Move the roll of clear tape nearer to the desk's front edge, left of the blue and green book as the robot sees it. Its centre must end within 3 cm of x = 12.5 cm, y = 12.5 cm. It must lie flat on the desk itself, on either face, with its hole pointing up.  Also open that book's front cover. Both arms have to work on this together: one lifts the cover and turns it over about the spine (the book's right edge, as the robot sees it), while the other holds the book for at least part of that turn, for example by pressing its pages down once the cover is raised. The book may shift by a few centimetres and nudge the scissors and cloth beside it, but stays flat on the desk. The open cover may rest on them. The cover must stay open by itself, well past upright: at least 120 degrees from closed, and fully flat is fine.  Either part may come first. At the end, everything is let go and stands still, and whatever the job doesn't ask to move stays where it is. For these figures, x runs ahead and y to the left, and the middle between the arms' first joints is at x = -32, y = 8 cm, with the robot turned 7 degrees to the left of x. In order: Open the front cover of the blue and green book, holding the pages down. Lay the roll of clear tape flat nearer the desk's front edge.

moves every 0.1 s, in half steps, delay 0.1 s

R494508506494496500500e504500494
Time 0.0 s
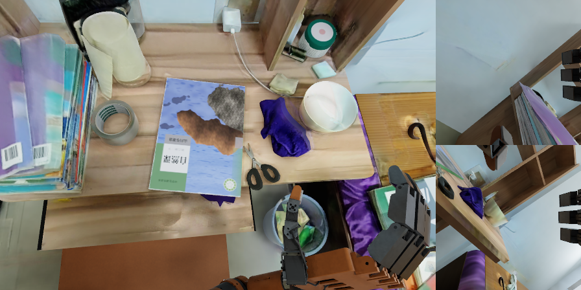C569 R563619269491534594400499491114e569619178 L347620270494564576494423564121e363615198

R473532514480486500500e512496477
R450562522462474499500e521494460
R429584517450466496500e528490446
R418590502450464494500e530486446
R423580490458468495500e526488454
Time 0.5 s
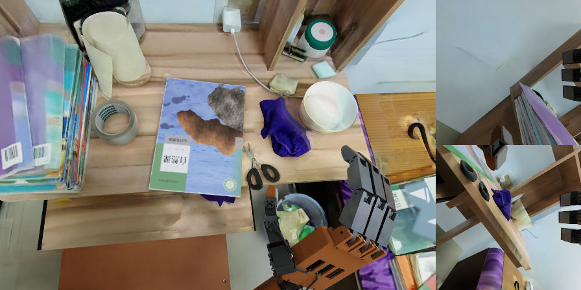C569 R552633274476559577404496472114e573617171 L347620270494564576494423564121e363615198

R447552486472480498500e516490469
R477520490488492501500e505496486
R494502496
hold
R498500496
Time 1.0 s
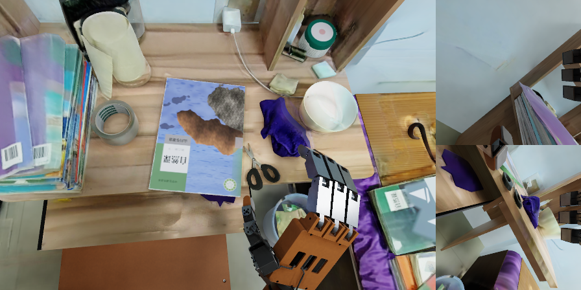C569 R543642272468572562408493461114e577616166 L347620270494564576494423564121e364615198

R496500496
R496498498
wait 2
L528466500496508502493
L554432498494516504493
L566418501496516506500e540500495
L568422501494516504500e534504481
L574430500494516504500
L578432502496512504500
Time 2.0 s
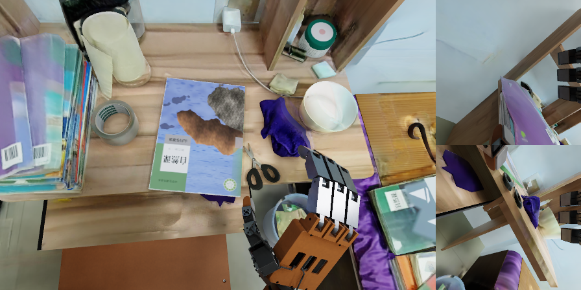C569 R543642272468572562408493461114e577616165 L361603269502569573506427569115e371615198

L582436504496512504500e537500483
L582438506496512502500e528502476
L584442502496512502500
L586440503496512504500
L584440502496512504500
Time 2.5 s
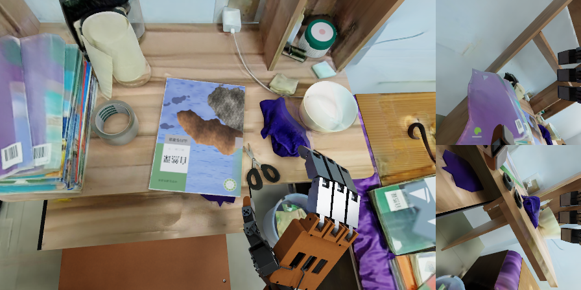C569 R543642272468572562408493461114e577616165 L383587270509572569516431570115e381613197

L584438504496510504500e520494496
L584438504496512502500e511498491
L584438504496512502500
L584442504496512504500
L584438504496512504500e505492512
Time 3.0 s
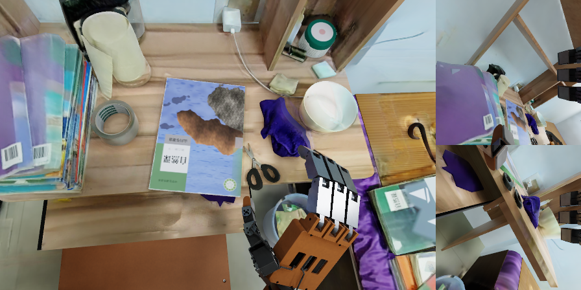C569 R543642272468572562408493461114e577616165 L406571270514576564526435572115e388610198

L584438504496512504500e493496512
L584442502496512504500
L548466502498506502500
L512488503e494500502
Le488506497
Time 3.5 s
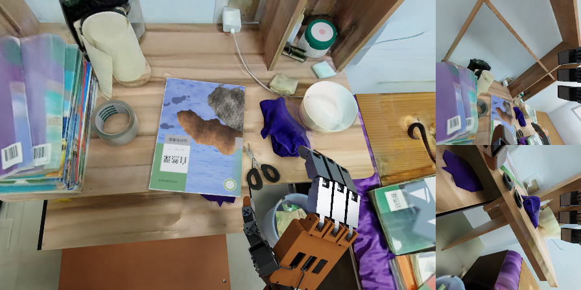C569 R543642272468572562408493461114e577616165 L423558271518578561533437571115e391607203

hold
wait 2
L502498500e500500498
L508490505504500496500e498502498
L513482509509502491500e496502494
L517474513511502487500e497504492
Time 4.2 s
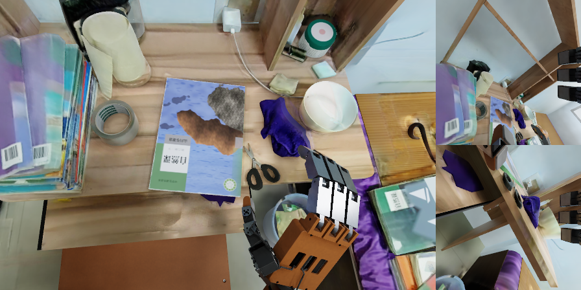C569 R543642272468572562408493461114e577616165 L424556272520575563531434568115e389608202

L523466516513500485500e495504490
L527462520513500481500e493506487
L530464526512500477500e491506485
L532466531510498477500e491506483
L533472535506494476500e489508483
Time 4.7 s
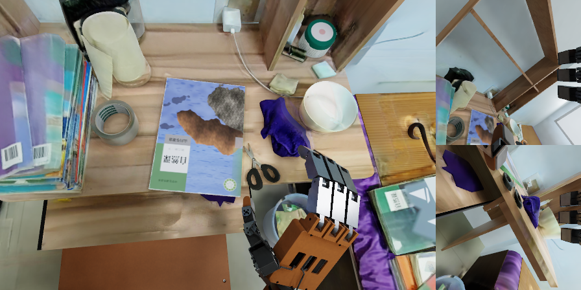C569 R543642272468572562408493461114e577616165 L430547278531563571519423560115e388609199

L535482541502492476500e488508479
L539500547498490478500e488508479
L542518551492488479500e486508479
L548540554485486485500e484508477
L554564552483486491500e482508479
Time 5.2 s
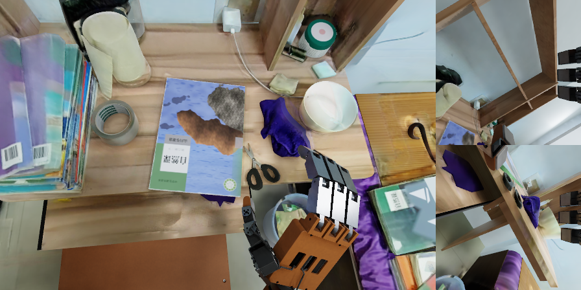C569 R543642272468572562408493461114e577616165 L440547290535557575497421561115e384612194

L558590549478484498500e482508479
L563612541476484504500e482508477
L564632529473486512500e482508479
L563646515473486518500e480506478
L562654501474488524500e480506478
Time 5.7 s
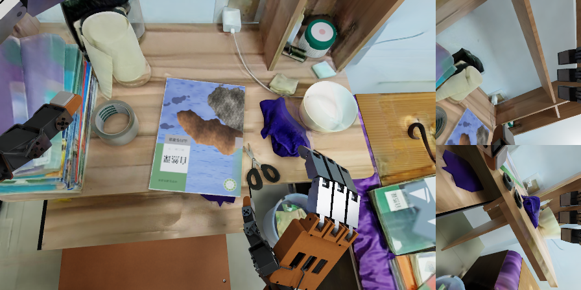C569 R543642272468572562408493461114e577616165 L456574302521572566489434575115e380614188

L557660484476492528500e481506481
L548656476480494531500e481504483
L539648467482496531500e483504485
L529634460484498529500e485504487
L523618460486500525500e487502489
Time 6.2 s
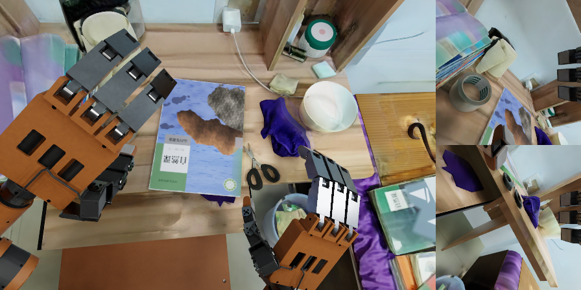C569 R543642272468572562408493461114e577616165 L468613297495585553498447585115e375615184

L517594463490500521500e489502491
L510568473493500517500e492502493
L505538482495502510500e494500496
L500514494e498500498
hold
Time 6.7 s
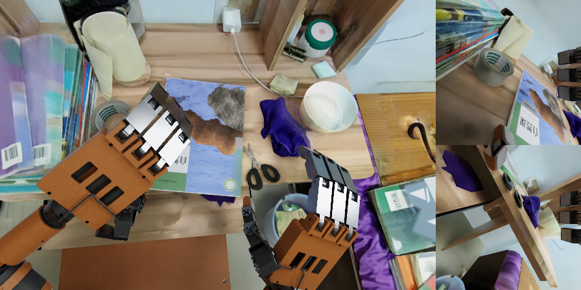C569 R543642272468572562408493461114e577616165 L471633290482587546506454589115e373615182

hold
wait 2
R500502500 L500502500
R500502502 L502504498
R500502504 L500504500e517500485
R500504504 L500504500e519500483
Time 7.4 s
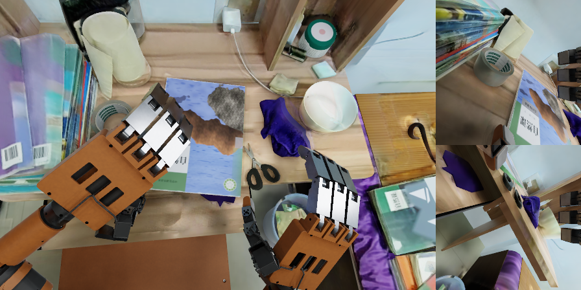C569 R543642272468572562408492461114e577616166 L471633290482587546507454589115e374615181

R498506504 L500504500
R498504504 L500506500
L500504500
R500504502 L500504500
R500504502 L500504500
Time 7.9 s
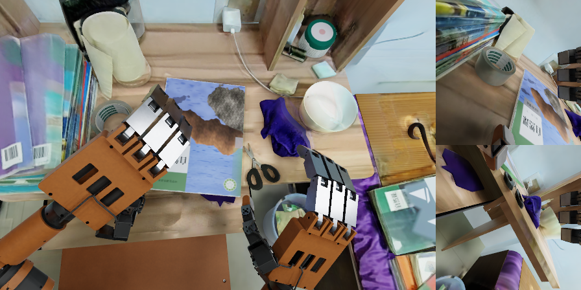C569 R543643273468572562408492461114e576616166 L471634290482587547507454588115e376615179

R500504504 L500506500
R500504504 L500506500e511500493
R500504504 L500504500e511500491
R498504502 L500504500
R498502502 L500504500
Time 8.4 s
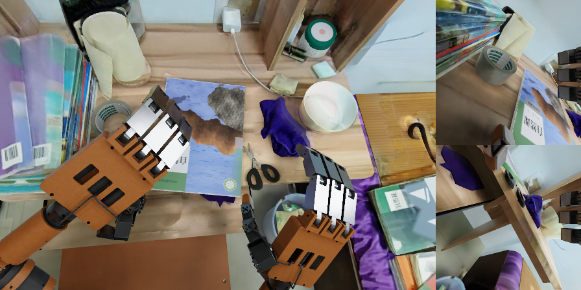C569 R543644274468572562408492461114e575616167 L471635290482587547507454588115e377615179

R500502504 L500504500
R500504504 L500504500
R500504504 L500506500
R500504502 L500506500
R500504502 L500504500
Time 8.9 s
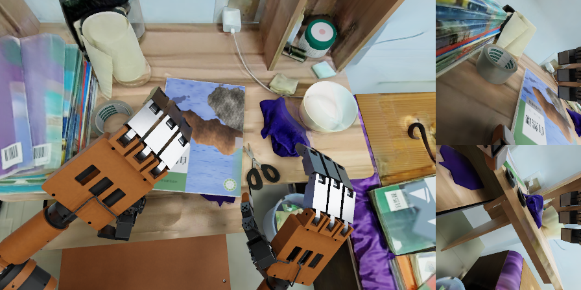C569 R543645275468572562408492462114e575617168 L471636290482587547507454588115e377615179

R498504504 L500504500
R498502504 L500504500
L500504500
L500506500
L500506500
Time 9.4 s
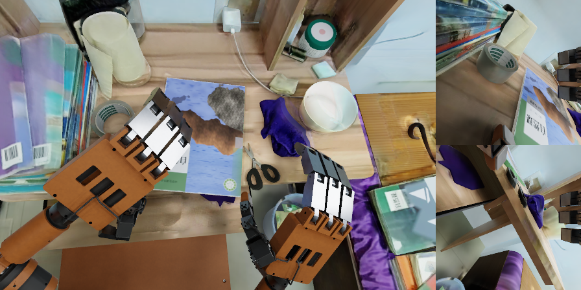C569 R542645275468571562408492462114e574617169 L471637290482586547507454588115e378615179

L500506500
L500506500
L500500500
L500500500
hold
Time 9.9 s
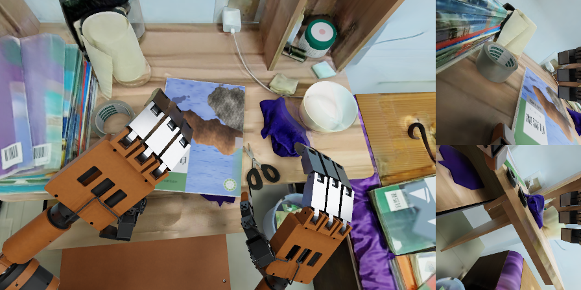C569 R542645275468571562408492462114e574617169 L471638290482586547507453588114e378615178

hold
R498500504 L502498500
R495498508 L504496498
R493498508 L504496498
R496500504 L506498500
L508500501
L508500499
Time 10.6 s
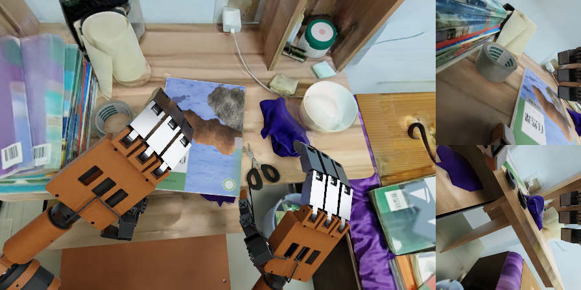C569 R542645276468571563408492462114e573617169 L472637290482587547506454588114e379615178

L506500498
L506500498
L506500500
L504500500
L504500498
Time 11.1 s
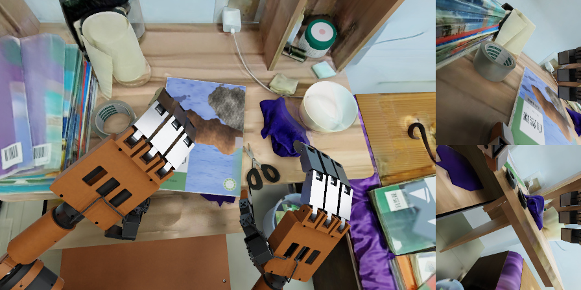C569 R542645276468571563408492462114e573617169 L473637290481586547506453588115e380615178

L506502498
L506502498
L506500498
L506500498
L506500498
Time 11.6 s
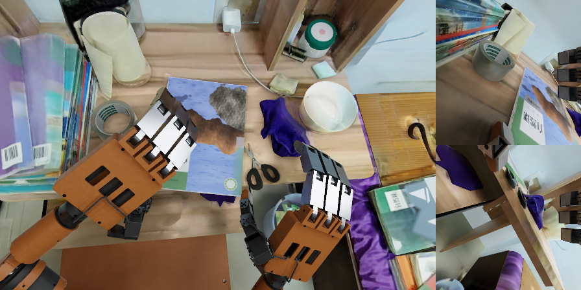C569 R542645276468571563408492462114e573617169 L474637291481586547506453588115e381614179

L506502498
L506502498
L506500496
L504500496
hold
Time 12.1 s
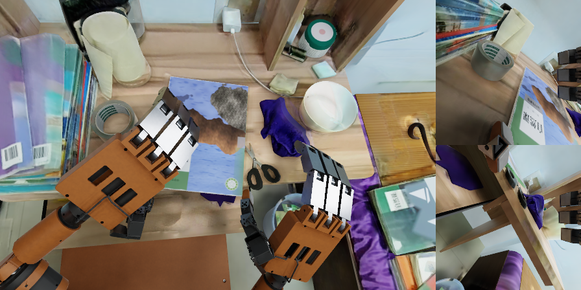C569 R542645276469571563408492462114e573617169 L475637291480586547506453588115e382614179

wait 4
L502502498
L502502498
L502500494
L502500494496500496500
L502494494
L504486496
L504478496
L506468496
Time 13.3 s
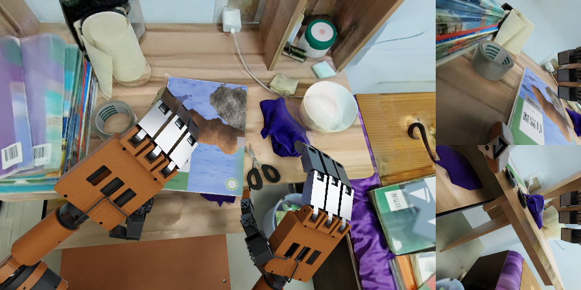C569 R542645276469571563408492463114e573617169 L475636290481587546505454589115e382614178

L508454497
L512444497
L520434498498504498500
L526428496498508496500
L537426495496514494500
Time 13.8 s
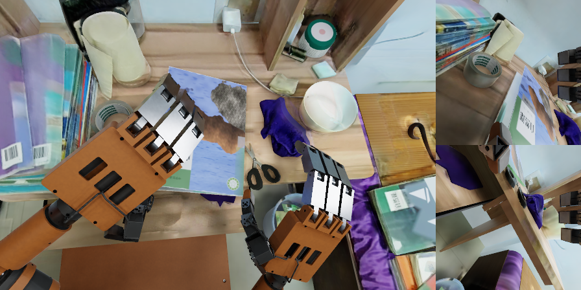C569 R542645276469571563407492463114e573617169 L478620290482587546507454589115e379614184

L542426495494518494500
L548430496495518492500
L554432496497518492500
L534460497496510496500
L510488501
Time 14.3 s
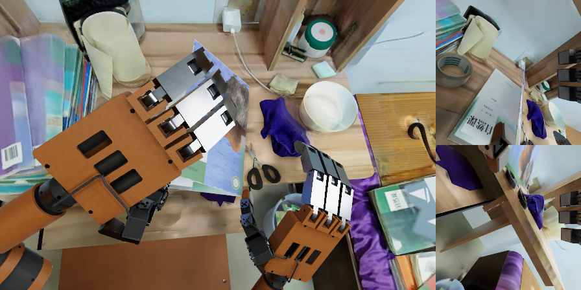C569 R542645276468571563408492462114e573617169 L490603288495589545517457588114e375610199

hold
hold
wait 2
R501492490 L504496500500502500500
R502486480 L508492499
R500484474 L510492499502504498500
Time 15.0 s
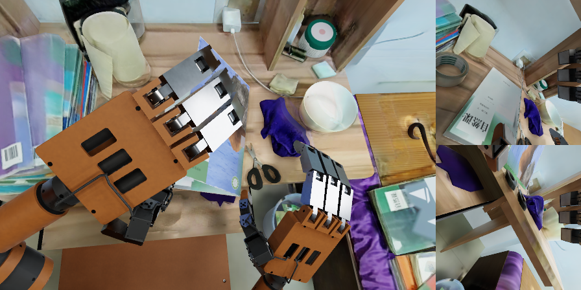C569 R541644275468571562408492462114e574617169 L491603288496590544517457589115e376610201

R500486476 L510490501
R500484476 L510490501
R500484476 L510490499500504500500
R501490484 L506494498
R490490493 L506494500
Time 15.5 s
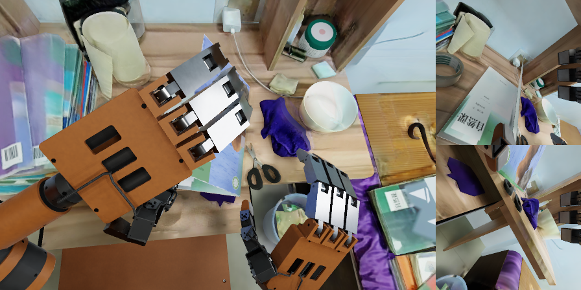C569 R541640269468571562408492462114e576615164 L494600288498589545520456588115e376608203

R480488498 L508494501
R476484500 L510494501498502498500
R476484498 L510494499
R476484498e479500490 L508494499500502500500
R476484498e477500490 L508492499500504500500
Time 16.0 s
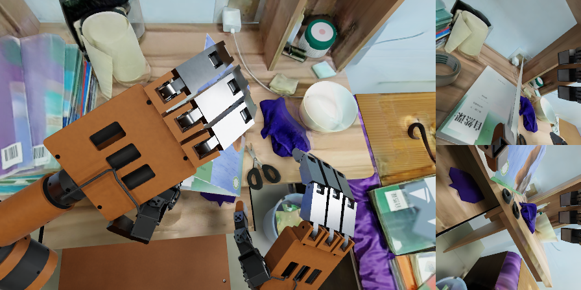C569 R535636268468571562408492461114e574615162 L495599288498590544521457588115e377608205

R476484498 L510492501
R478486500 L508494501
R477488506 L510494499500502498500
R477492512 L510492499
R475494514 L510492499500504498500
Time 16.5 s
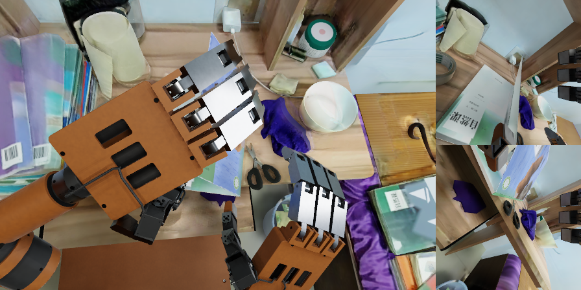C569 R530633269468571562408492461114e570615161 L498598288500590544522457588115e378606207

R475492514 L512494499
R477492514 L512494501
R481494513 L508494499498502500500
R495492518 L500496500
R506490523 L492498503500498500500
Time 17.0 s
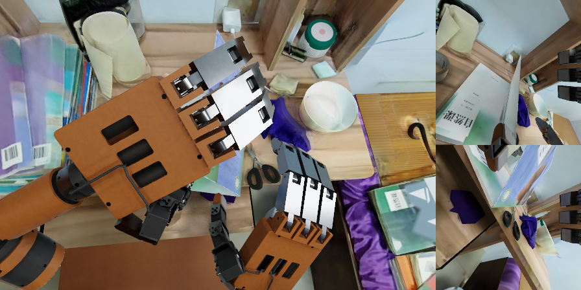C569 R525632272468571562408492461114e566616164 L500596287502590544524457587115e379605209

R508490525 L490500503
R510490525 L490500501502498500500
R510490525 L488500503
R510492525 L490500503500498502500
R513490515 L484504503500494502500
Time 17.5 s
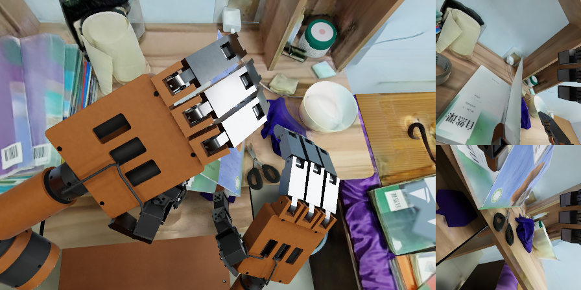C569 R526629278467571562408492461114e567617166 L498595288501590544523457587115e377606208

R516488505 L478510504502492502500
R518488501 L476516504502494504500
R518490501 L476516504502494504500
R518490501 L474514504502494502500
R516490503 L476514502500494502500
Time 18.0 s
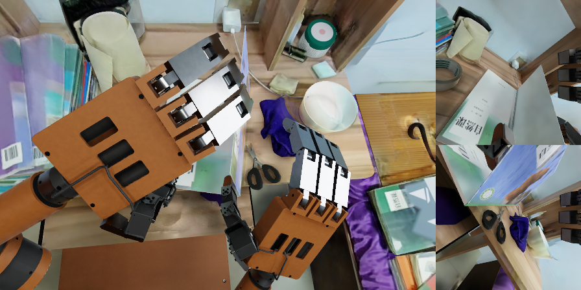C569 R530626280467571562408492461114e570617166 L492598289497589546519456588114e375608205

R512494501 L482520503500494502500
R508498501 L488524503502494502500
R506500500 L490526503502492502500
R504500500 L488528501502492504500
R504498498 L490526499500494502500
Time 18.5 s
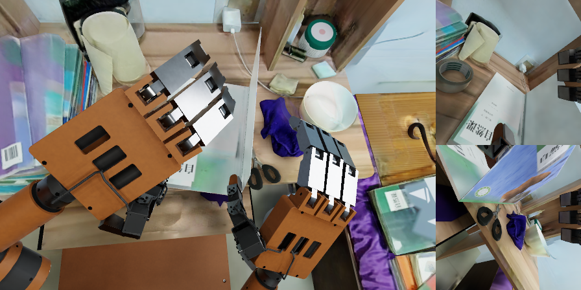C569 R532625281468571562408492461114e573616166 L487604290491588546514455588114e376610199

R506498498 L490526501500494502500
R506500500 L490526503502494502500
L492520501
R502500500 L496520500500496502500
R502500498 L498524500
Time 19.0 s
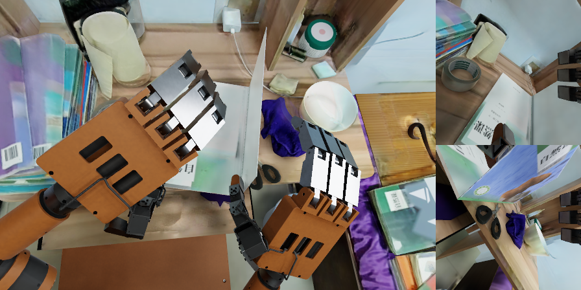C569 R533624280468571562408492461114e573616166 L485610291487587547511454588114e378612192

R504498500 L498528498500496502500
L498528500500494502500
L498530500
R502500498 L498530500502496500500
L498528500502494502500
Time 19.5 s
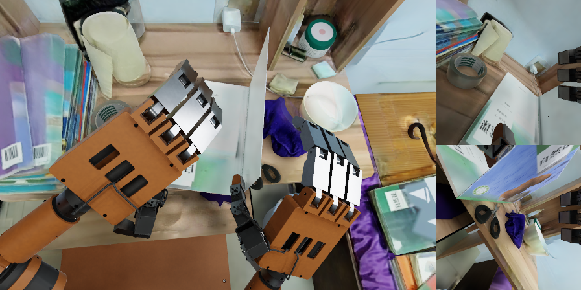C569 R534624280468571562408492461114e574616165 L484617291484587547508454588115e383613186

L500520498
R502500500 L500520500
L500526500
L500528498
R502500500 L500526498
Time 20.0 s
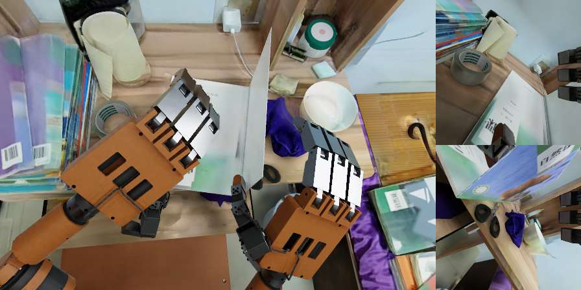C569 R534624280468571562408492461114e574616165 L484623291481586547506453588115e386613182

L500524500e496500504
L500520500e494500506
L500520498
R502500500 L500516500
L500516500
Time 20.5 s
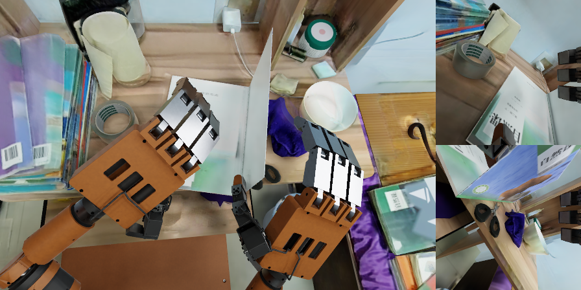C569 R535624280468571562408492461114e574616165 L484629291482587547506454588115e387612182

L500514500
L500508500
R502500500 L502508500
L500510500
R502500498 L500510500
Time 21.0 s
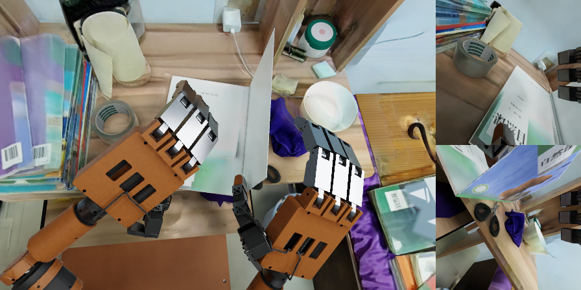C569 R535624280468571562408492461114e575616165 L484632291482586547507453588115e387612182

R502500498 L500508500
L500508500
R502500500 L500506500
L500506500
R502500500 L500506500
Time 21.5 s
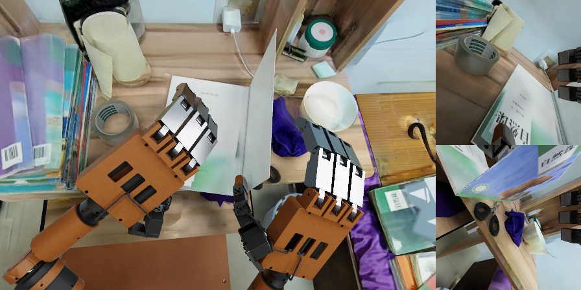C569 R535624280468571562408492461114e575616165 L484634291482586547507453588115e387612182

L500506500
R502500500 L500504500
R502500500 L500504500
L500504500
R502500500 L500506500
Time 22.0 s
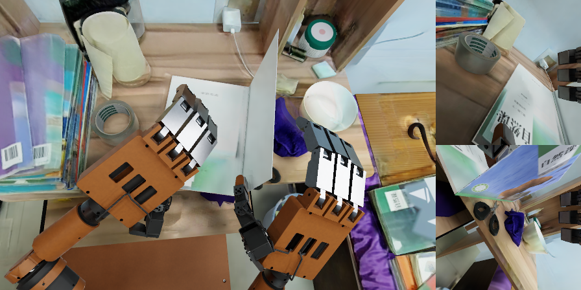C569 R536624280468571562408492461114e575616165 L484635291482586547507453588115e388612182

L500506500
R502500500 L500504500
L500504500
R502500500 L500506500
L500506500
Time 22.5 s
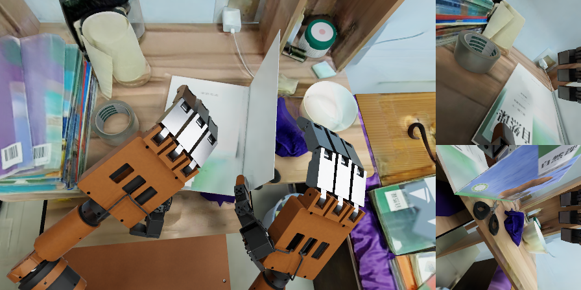C569 R536624280468571562408492461114e575616165 L484635291483586547506453588115e388612182

hold
hold
hold
hold
R508498499502500498500
R512498497
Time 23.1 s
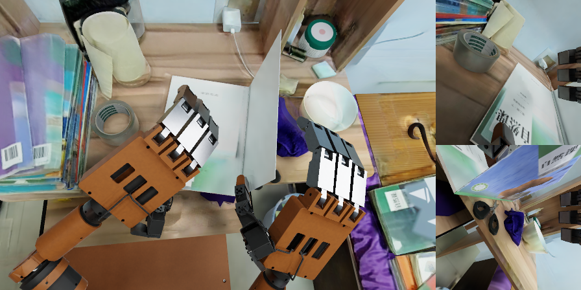C569 R536624280468571562408492461114e576616165 L485635291483586547506453588115e389612182

R517500489
R521500484
R519500485
R508500481
R502502474
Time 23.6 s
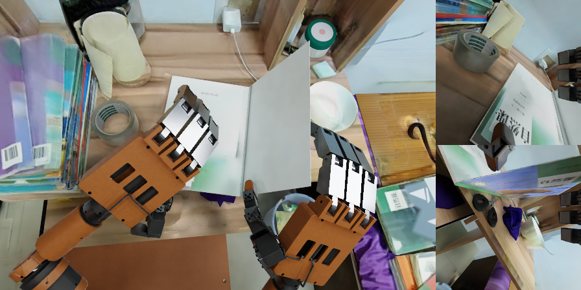C569 R540624277468571563408493461114e579614162 L485636291483586547506453588115e389612182

R500502472
R498502470
R498500470
R500500472
R500502472
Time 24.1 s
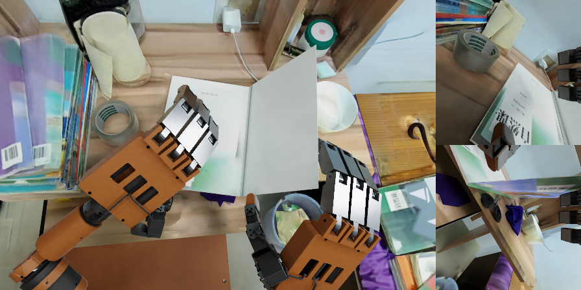C569 R541624270469571563408493462114e580613158 L485636291483586547506453588115e389612182

R498502472
R506510480
R515518487
R519520489
R519520489
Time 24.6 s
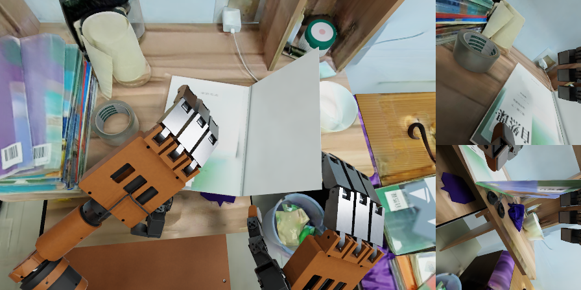C569 R542626265468571563408493461114e582611155 L485636291483586547506453588115e389612182

R519520489
R519520491
R512514495
R512514497
R516518495
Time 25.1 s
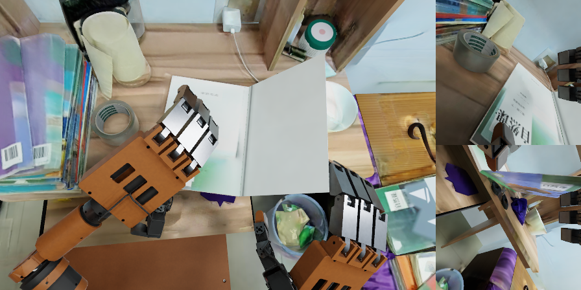C569 R547631263468571563408493461114e583611155 L485636291483586547506453588115e389612182

R520522496
R518522497
R518522497
R520520498
R516516497
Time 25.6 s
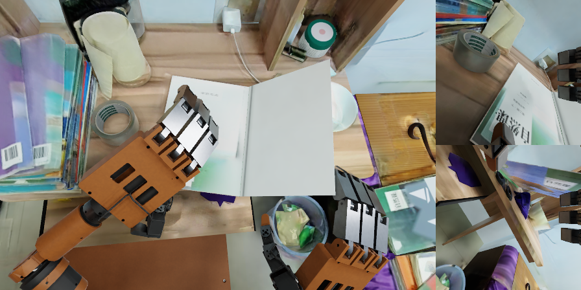C569 R551637262468571563408493461114e585611156 L485636291483586547506453588115e389612182

R516516497
R518520499
R520522500
R520520498e513502517
R514514499e513502515
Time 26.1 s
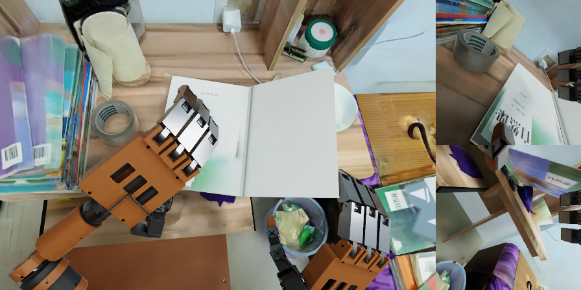C569 R556642261468571563408493461114e587610156 L485636291483586547506453588115e389612182

R534484479
R554458456
R552452444
R540452443
R530462452
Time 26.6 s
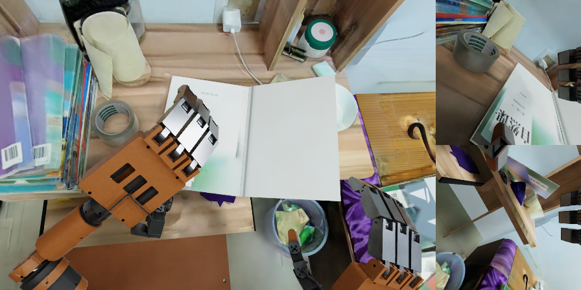C569 R566634251468571563408493461114e598604151 L485636291483586547506453588115e389612182

R523470464
R512484481e520486496
R504496494e512498505
hold
hold
